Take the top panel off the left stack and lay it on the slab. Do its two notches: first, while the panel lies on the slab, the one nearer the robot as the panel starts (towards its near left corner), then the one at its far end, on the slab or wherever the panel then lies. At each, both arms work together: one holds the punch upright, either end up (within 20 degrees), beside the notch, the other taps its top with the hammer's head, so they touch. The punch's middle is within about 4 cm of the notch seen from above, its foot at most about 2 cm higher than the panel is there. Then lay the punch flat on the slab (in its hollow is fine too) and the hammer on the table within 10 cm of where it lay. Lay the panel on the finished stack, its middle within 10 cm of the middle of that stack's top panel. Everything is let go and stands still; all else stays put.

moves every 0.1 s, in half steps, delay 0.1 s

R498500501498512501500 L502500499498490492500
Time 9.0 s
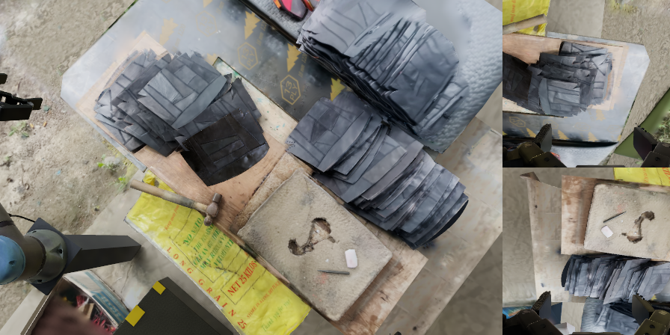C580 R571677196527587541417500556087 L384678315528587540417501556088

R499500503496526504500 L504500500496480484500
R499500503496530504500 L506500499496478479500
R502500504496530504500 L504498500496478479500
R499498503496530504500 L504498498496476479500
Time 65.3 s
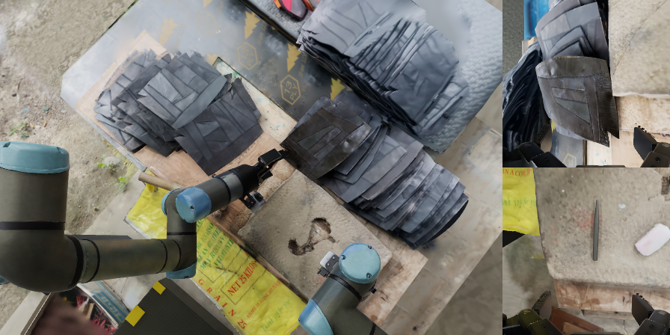C580 R564755205519593469567511574087 L518758296569557544462581455088

hold
hold
hold
hold
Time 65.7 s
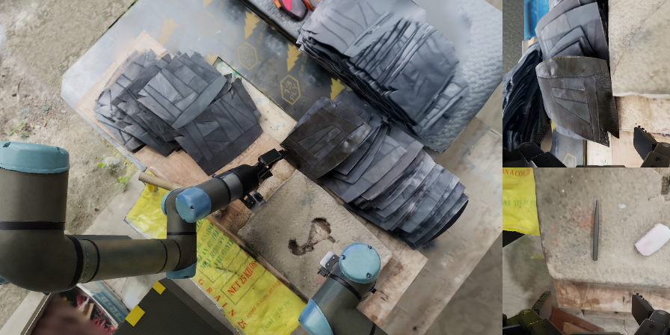C580 R564755205519593469567511574087 L518758296569557544462581455088

done
